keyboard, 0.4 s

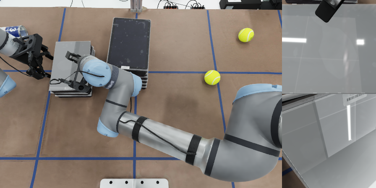R -241 694 414, -41 70 58, -81 -58 13, 87. L -381 724 390, 41 91 2, 4 0 -100, 88. Camera 793, 2 94 35, 100 -2 0

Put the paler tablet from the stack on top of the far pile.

R> a6 r4 s2 L> d6 r2
